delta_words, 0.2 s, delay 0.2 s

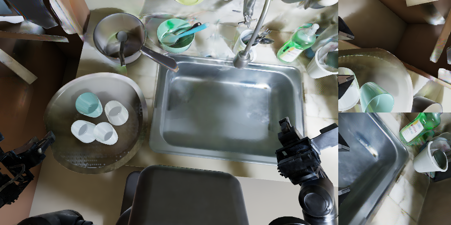R 433 746 157, 36 69 63, 64 31 -70, 54. L -402 727 111, 2 74 67, 93 -25 26, 54. Camera 985, 2 96 27, 100 -2 0

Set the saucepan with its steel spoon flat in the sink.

R right 48 up 44 near 17 tipaway 2 cw 2 tipright 6 close 1 L right 0 tipaway 0 close 1
